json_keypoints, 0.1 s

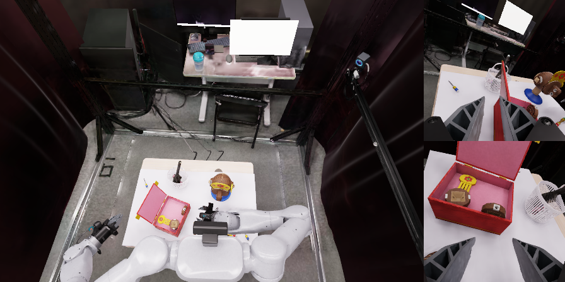R 261 83 194, 34 67 -66, 94 -20 28, 43. L 207 475 291, 84 -44 -32, -30 -87 40, 17. Camera -105 -16 1518, 54 3 -84, 4 -100 -1
{"right": {"points": [220.4, 2.8, 273.9, 231.4, 88.9, 185.2, 290.9, 76.5, 203.1]}, "left": {"points": [106.2, 527.4, 328.5, 201.7, 458.8, 298.0, 212.8, 490.9, 283.2]}}

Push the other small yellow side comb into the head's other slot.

{"right": {"points": [215.9, 18.8, 274.0, 225.9, 103.7, 184.2, 284.5, 91.2, 200.4]}, "left": {"points": [106.2, 527.4, 328.5, 201.6, 458.8, 298.0, 212.9, 491.1, 283.2]}}
